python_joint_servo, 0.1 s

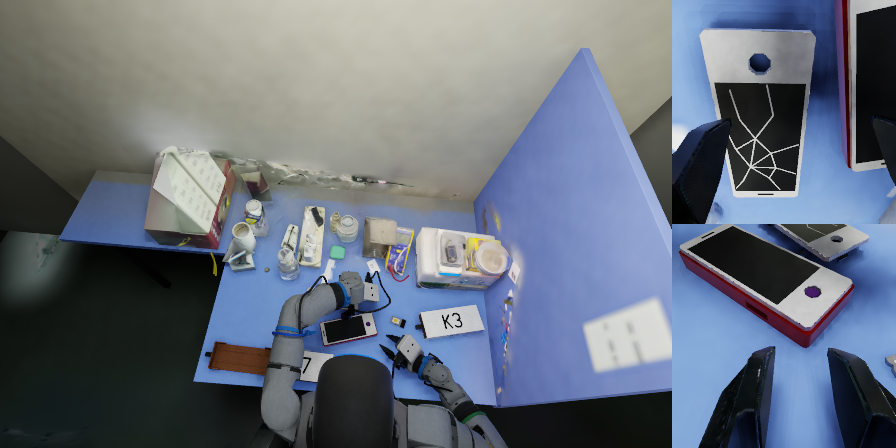R joints 8 -50 29 -12 27 -5 24, 200 -101 38, 52 73 -44, 81 -58 0, 29. L joints -100 16 -109 29 -58 57 -44, 298 23 54, -2 3 -100, -100 -9 1, 80. Camera 6 42 1026, 50 2 -87, 8 -100 2
right.servo_j([0.138, -0.868, 0.512, -0.218, 0.470, -0.096, 0.422])
right.gripper.move(0.029)
left.servo_j([-1.750, 0.283, -1.908, 0.510, -1.015, 0.988, -0.774])
left.gripper.move(0.080)

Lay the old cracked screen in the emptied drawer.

right.gripper.move(0.030)
left.servo_j([-1.762, 0.237, -1.992, 0.628, -0.938, 0.926, -0.892])
